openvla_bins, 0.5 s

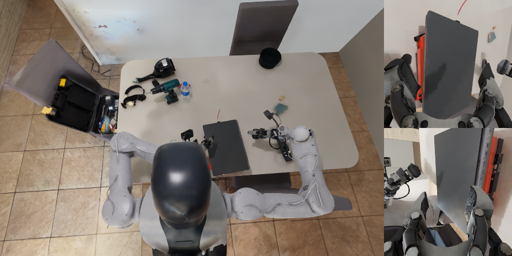R 333 29 1071, -83 -2 56, 56 12 82, 61. L 77 67 1062, 39 -45 81, 73 -39 -57, 94. Camera 1241, -1 -32 -95

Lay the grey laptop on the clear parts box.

128 128 128 128 128 128 127 128 127 128 128 128 128 196
